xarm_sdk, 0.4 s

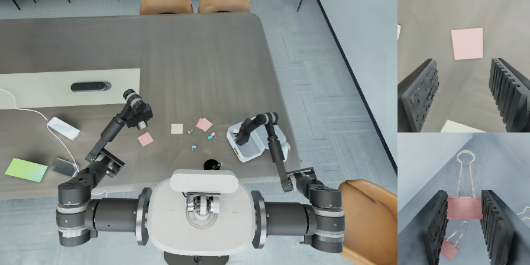R 533 -227 37, 9 26 -96, 95 -31 0, 24. L 518 324 192, 0 0 -100, -52 86 0, 40. Camera -109 20 1345, 46 -1 -89, 2 -100 2
right.set_servo_cartesian([532.7, -226.8, 37.1, -180.0, -15.8, 71.7])
right.set_gripper_position(252)
left.set_servo_cartesian([518.1, 324.0, 191.6, -179.9, -0.2, -148.8])
left.set_gripper_position(426)

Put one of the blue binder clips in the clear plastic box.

right.set_servo_cartesian([532.8, -226.8, 57.5, -180.1, -15.8, 72.0])
right.set_gripper_position(389)
left.set_servo_cartesian([518.2, 324.2, 191.5, -180.0, -0.2, -148.8])
left.set_gripper_position(421)
